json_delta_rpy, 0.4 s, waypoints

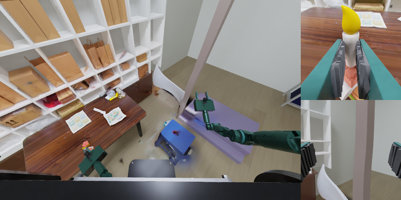R 677 -451 244, 94 0 33, 0 -100 1, 80. L 229 471 116, 53 78 -34, 83 -56 0, 12. Base. Camera 61 1 891, 64 1 -77, 1 -100 -1

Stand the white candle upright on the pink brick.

{"right": {"position": {"x": 0.1, "y": 0.3, "z": 0.0}, "rotation": {"roll": 0.0, "pitch": 0.1, "yaw": 0.0}}, "left": {"position": {"x": 1.0, "y": -0.6, "z": -6.3}, "grip": 0.07}}
